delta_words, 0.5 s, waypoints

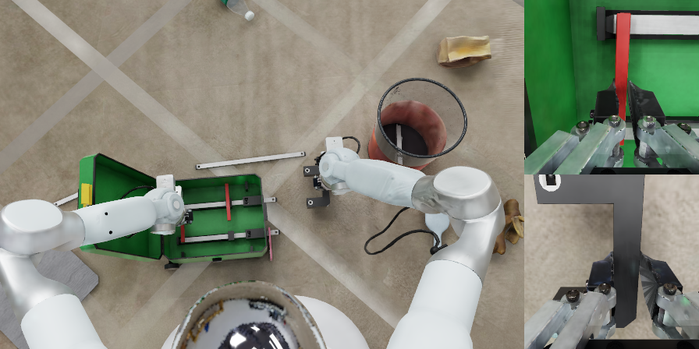R 189 1380 401, 0 99 12, 100 -1 7, 19. L -237 1386 296, -1 100 9, 100 0 8, 9. Camera 1425, 0 95 30, 100 0 0

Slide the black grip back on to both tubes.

R left 52 down 10 near 76 tipnear 1 ccw 1 close 19 L right 2 down 1 near 1 tipaway 0 close 9
